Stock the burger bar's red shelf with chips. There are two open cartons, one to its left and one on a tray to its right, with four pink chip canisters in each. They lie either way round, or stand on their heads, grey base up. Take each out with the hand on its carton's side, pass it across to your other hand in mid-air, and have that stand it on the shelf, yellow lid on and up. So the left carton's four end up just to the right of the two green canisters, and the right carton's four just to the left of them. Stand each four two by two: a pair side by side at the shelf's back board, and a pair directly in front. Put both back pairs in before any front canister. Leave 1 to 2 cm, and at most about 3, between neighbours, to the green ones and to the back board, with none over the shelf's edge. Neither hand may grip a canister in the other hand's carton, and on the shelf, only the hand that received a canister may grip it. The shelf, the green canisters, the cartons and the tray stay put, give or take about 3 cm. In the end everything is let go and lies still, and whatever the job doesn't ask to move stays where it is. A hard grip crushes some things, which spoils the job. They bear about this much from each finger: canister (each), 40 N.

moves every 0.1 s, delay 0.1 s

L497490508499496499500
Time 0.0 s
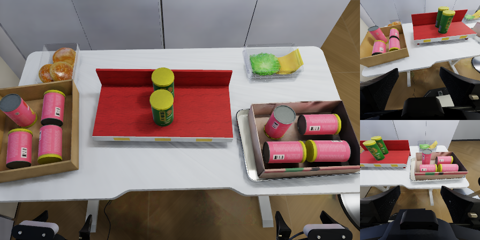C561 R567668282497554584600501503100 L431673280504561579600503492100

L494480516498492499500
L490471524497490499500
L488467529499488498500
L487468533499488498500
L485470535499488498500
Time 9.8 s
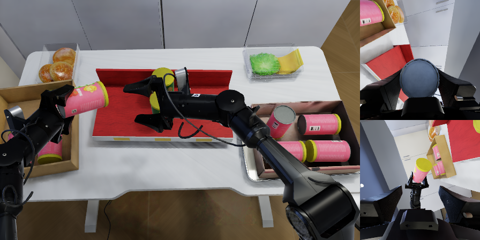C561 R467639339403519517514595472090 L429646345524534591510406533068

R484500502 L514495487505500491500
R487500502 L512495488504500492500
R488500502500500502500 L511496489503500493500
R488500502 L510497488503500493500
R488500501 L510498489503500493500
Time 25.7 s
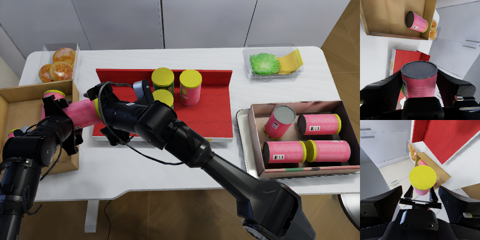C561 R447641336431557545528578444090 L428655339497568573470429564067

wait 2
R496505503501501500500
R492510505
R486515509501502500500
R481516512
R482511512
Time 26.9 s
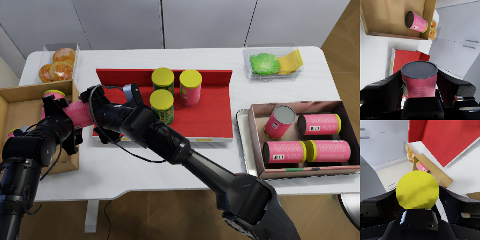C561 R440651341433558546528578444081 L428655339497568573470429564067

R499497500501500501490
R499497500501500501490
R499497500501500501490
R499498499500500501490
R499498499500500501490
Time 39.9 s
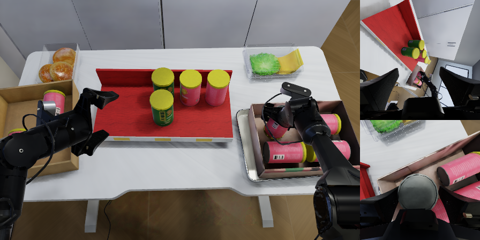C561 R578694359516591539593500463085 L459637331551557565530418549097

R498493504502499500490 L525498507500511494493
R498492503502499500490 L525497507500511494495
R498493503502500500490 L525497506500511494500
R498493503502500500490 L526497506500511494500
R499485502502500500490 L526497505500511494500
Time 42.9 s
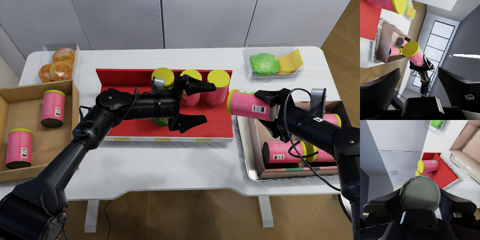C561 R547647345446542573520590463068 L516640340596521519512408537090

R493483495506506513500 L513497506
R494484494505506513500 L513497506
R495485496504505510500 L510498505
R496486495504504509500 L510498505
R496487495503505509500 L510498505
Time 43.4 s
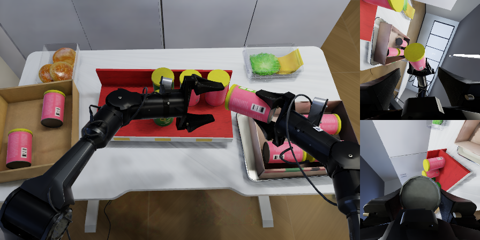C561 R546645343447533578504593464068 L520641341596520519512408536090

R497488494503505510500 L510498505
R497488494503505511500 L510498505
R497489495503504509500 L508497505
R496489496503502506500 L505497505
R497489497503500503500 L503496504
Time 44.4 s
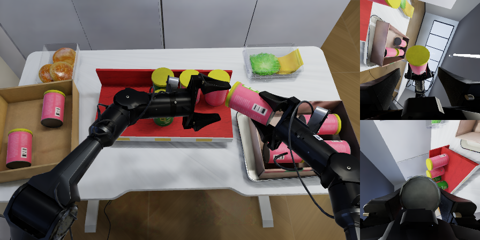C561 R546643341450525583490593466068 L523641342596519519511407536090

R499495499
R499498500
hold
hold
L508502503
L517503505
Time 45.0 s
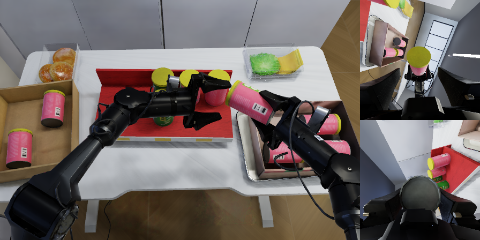C561 R546642341450524583490594467068 L524640342596519519511407535090

L528505507500501500500
L534507507499502500500
L532507506
L528508505
L520506503500500501495
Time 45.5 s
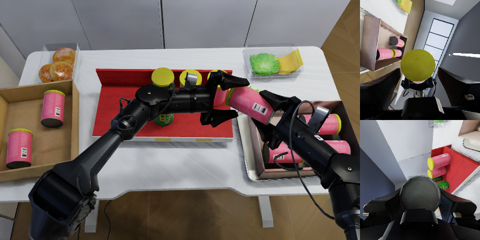C561 R546641341450524583490594467068 L538643346597518517511407536089

L515504502500500501495
L508503501500500501490
L503502500500500501490
L501502500500500501490
L500501500500500501490
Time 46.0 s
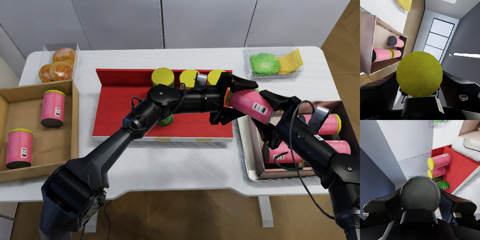C561 R546641341450524583490594467068 L540644346597518517511407536074

L500501499500500501490
L500501499500500501490
L500501499500500501490
L500501499500500501495
R500501500500500500532 L500501499500500501495
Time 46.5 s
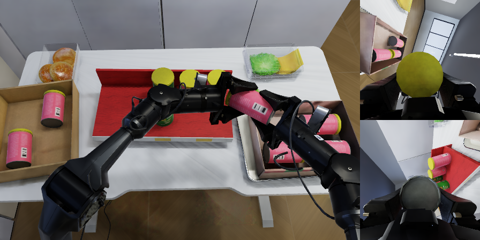C561 R546641341449523583489594467074 L540644346597519517512407536068

R500500499500500499532 L500501499500500501495
R505498492500500500519 L491499506507500503505
R511495485 L482498514514500506500
R517495474 L475496518520501508500
R521497468 L469494522523501509500
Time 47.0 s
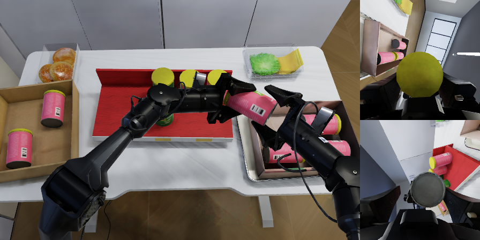C561 R549638336449522583489594469099 L537645350595523520518405524068

R516500467493499498500 L466496523525501511500
R508506468487497497500 L466495521525502512500
R501512475480497495500 L467491517524502512500
R498514482477498494500 L466490516524503512500
R502515489476502492495 L465490516523503513500
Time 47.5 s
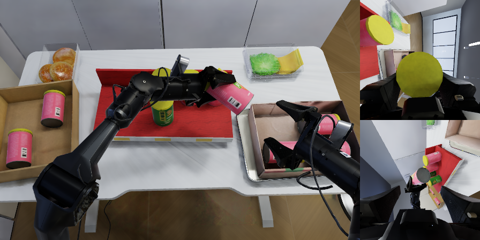C561 R551638325448540575497587452098 L523647359590533528536407494068

R505515493476505492495 L464490516523503513500
R511517498477508491490 L463491516522502514500
R516520502477511490490 L462492516522502514500
R521524506478513489491 L460492515521503515500
R524526509479513488500 L459493515521503516500
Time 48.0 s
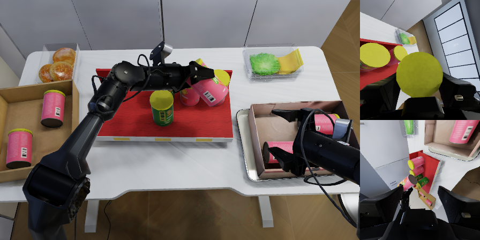C561 R553643324459564565502572430084 L510647366584542535552420471068

R525531512480513487500 L458493514520503516500
R526534513481513486500 L458493514519502517500
R526538514481511486500 L458494513518502517500
R525539513482510485500 L458494512517502517500
R524541512483508484500 L457494511516502517500
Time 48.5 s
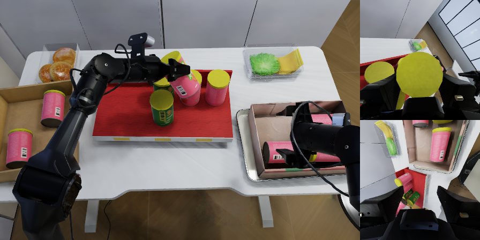C561 R562658330483587546502547412082 L491648374572553544569446452068

R523542511483507483500 L457495511515502517500
R523542511484506482500 L456495510515503518500
R523541511485506482500 L456495509514503518500
R522541511485505481500 L456496508513503518500
R521540511486505480500 L456497508512502518500
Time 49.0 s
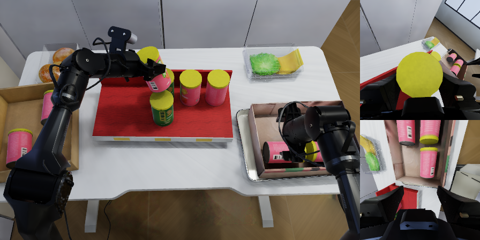C561 R569673334504596528505527404082 L476650378561561551577471443068

R517540507486504484500 L457500507511502518500
R512540504487504489500 L457502507511502518500
R508527501491503494500 L467512506509502514500
R505514500496502496500 L476523506506502510500
R505506500499501497500 L487531507504500506500
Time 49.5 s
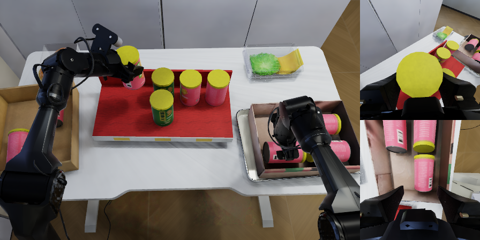C561 R572686336518598513505512401082 L462655381549567556578496438068

R505504500 L494534507503500502500
R504504499 L498522505
R504504499 L501521504
R503504499 L501521504
R502504500 L501523504501499499500
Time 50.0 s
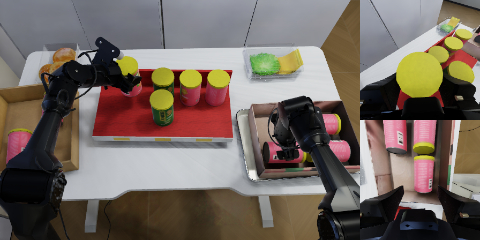C561 R573686336520597512505511401082 L460667382547567558578499437068

R501503500 L501517503
L501514503
L501512502
L500512502
L500512501500499499500
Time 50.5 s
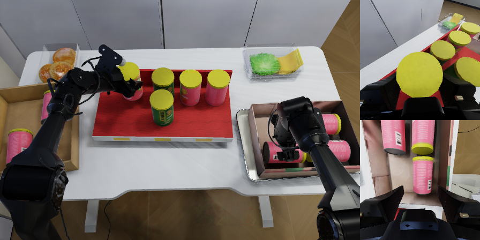C561 R573687335520597511505511401082 L460673383547567558578500438068

L500511501
L500510501
L500510501
L500508501500499500500
L500505501
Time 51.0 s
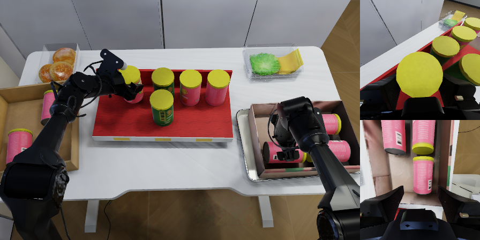C561 R573687336520597512505511401082 L460676383546567558578500438068

L500503501
L500502501
L499502500
L499502500
L499502500
hold
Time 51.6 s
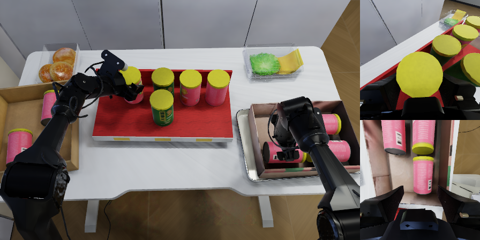C561 R573687336520597512505511401082 L460677383546567558579500438068

hold
hold
hold
R500509500498500500506 L506504503499499499500
R501518501496500500506 L511508507498499498500
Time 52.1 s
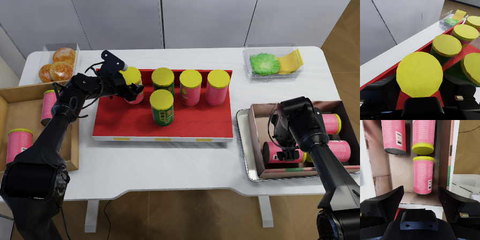C561 R573688336520597511505510401086 L461678383546567558579499439068

R501529501494500500500 L511510507
R501536500493500500500 L509507506
R500537499493501500500 L505502505
R500535499493502500500 L503500504
R500527499495502499500 L501500503500499500514
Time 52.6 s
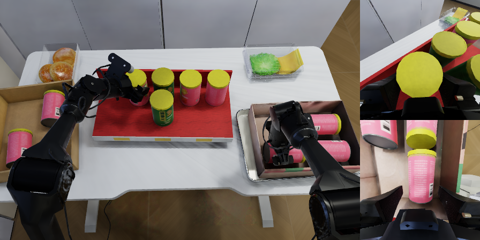C561 R573703335521598501504500400087 L464682385547567557579497439070

R501521499496502499500 L500500502500499500513
R501511499498501500495 L500500502500500500507
R500503500499500500495
R500498500500500500490 L497495498
R500497500500501500490 L495491494
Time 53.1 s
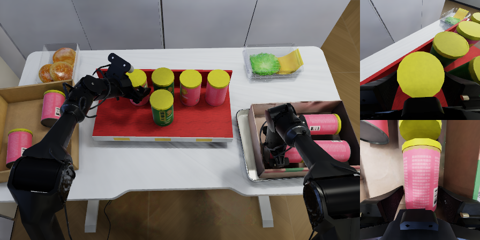C561 R573706336521598499504498400079 L464682385546567558580497439080

R500497499500501500490 L492484489
R500497499500500500490 L488479485
R500488500500500500490 L486477482
R500480500501500500490 L485477480
R500467500503500501495 L486477480
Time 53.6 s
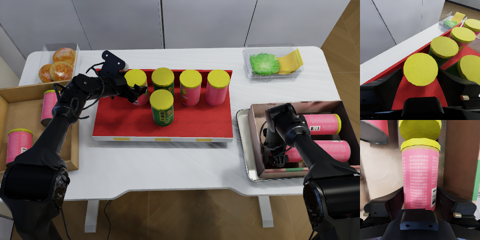C561 R573705336521598498503498400068 L461674381546566559579498439080

R500456500505499501495 L487477480
R499452499509496502495 L495478479497501498510
R497452497511494503505 L502480478496502497510
R493461495510488505500 L512483479495503495500
R490471493508483506500 L518486480494504494500
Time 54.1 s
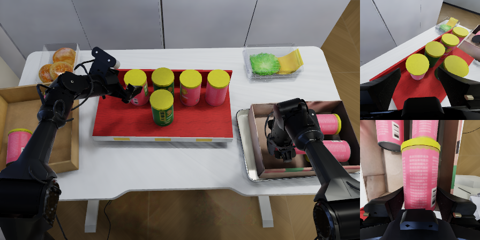C561 R572689336518598512511511401068 L460665375549566557579494438089

R487480491506479506500 L524488481494504493500
R486484492506477505500 L528487482494504492500
R485485495508476505500 L530486482495505492500
R485485496508476504500 L530485483495505492500
R486486497509476503500 L530486483495505492500
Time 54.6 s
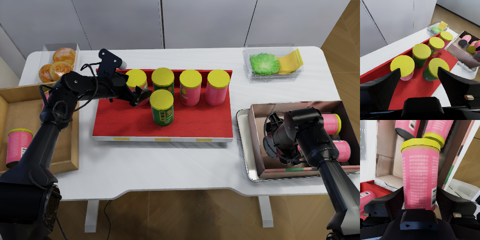C561 R565683332505597523543519412068 L470663369558565549574481436089

R486486497509477503500 L530486483494505492500
R486486497510477503500 L530486482494505492500
R486485497511477502500 L530486481494505492500
R486485497512477501500 L529488481494505492500
R486485497512477501500 L529487481494505492500
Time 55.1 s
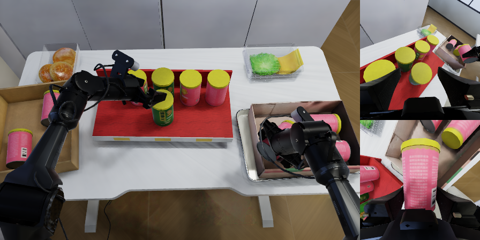C561 R560680329495594533566528430068 L481661364566563541569470434089

R486484498513477500500 L528487481494505492500
R486484498513477500500 L528487480494506492500
R487484498514478499500 L528487479494506493500
R488483498515478498500 L528488479494506493500
R488483499516479497500 L528488478493506493500
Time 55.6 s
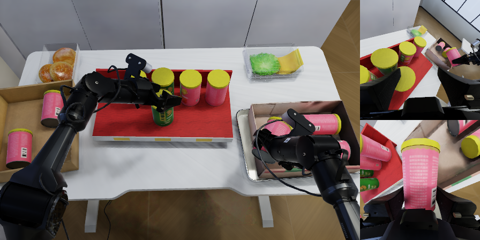C561 R555676326484589542585534460068 L492658358574559533562459433090

R488483499517480497500 L527488478493506493500
R488483500517480497500 L526488478493506493500
R488483500517480496500 L526489478492506493500
R489482500518481495500 L525490477492506494500
R490482500519482495500 L525490476492506494500
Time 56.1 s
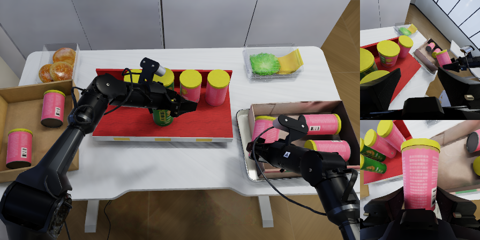C561 R550672324475582552594533493068 L502654351581554523554448434090

R490482501520482495500 L525491476492507494500
R489482502520482494500 L524491476492507494500
R490482503520483493500 L524491476492507495500
R491482503521484493500 L524492476491507495500
R492482503521485492500 L523493476491507495500
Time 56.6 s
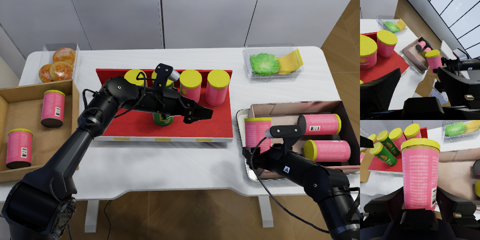C561 R546669323467570563594521527068 L513651341586549510544437436090

R492483504521486492500 L522493476491507495500
R495485505516492495500 L515495482494505497500
R495487506515493495500 L515497485495504498500
R495488507515493495500 L516499487496504498500
R495488507515493494500 L516499488496504498500
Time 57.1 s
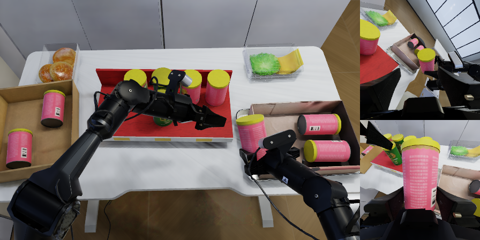C561 R544668323464563569591506542068 L520650336588547503539431439090

R495490509513495495500 L514501492497503499500
R495492510511497497500 L511501495
R496494510509499498500 L509502498
R497497510507499498500 L508502499
R497498511506499498500 L508502500
